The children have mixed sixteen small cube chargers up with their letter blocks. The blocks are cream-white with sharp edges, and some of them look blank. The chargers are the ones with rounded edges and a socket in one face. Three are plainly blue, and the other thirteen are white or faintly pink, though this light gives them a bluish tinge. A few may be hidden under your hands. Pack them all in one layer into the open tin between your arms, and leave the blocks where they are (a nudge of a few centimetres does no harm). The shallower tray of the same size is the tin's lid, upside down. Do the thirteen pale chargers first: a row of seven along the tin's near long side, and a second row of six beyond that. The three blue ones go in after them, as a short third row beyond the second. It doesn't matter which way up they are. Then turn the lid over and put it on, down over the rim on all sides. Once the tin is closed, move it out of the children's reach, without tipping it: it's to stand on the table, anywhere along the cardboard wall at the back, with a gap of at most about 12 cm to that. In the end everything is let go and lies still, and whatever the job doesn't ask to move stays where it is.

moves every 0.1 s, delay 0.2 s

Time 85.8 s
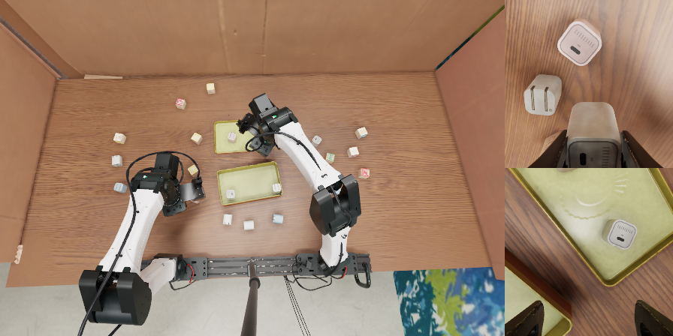C573 R511706336488598518556491583059 L441712284494600499533501406029

R495510522497520506500 L546487514504500498490
R499514520497520506500 L546487514504500497490
R503519519497520506500 L547487513504501497490
R504522519497520506500 L548487512504501496490
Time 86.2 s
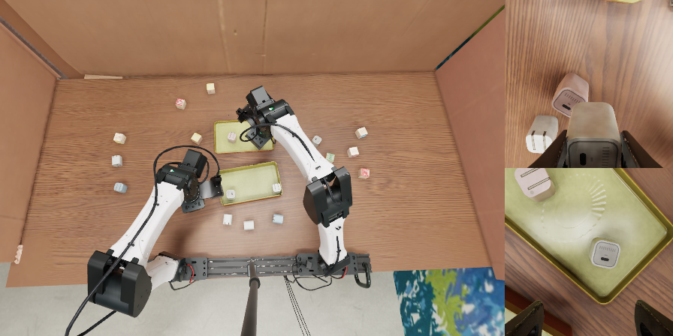C573 R508708344487597519570495571059 L456712286493600498529500404029

R503519513497515505500 L550487511503501496490
R501515507497510504500 L550486511503502496490
R500511504497506503500 L551486510502502495490
R500511502497504502500 L550487510502502495490
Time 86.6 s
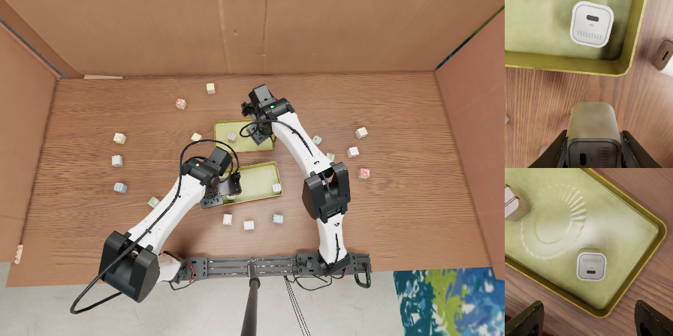C573 R509711348487597521580498560059 L470712289493600498526500403029

R501512501497503502500 L547489508502502495490
R501512501496503502500 L542489507502502495490
R501512500496502501500 L537489506502502495490
R500509500497501500500 L528488505502502495490
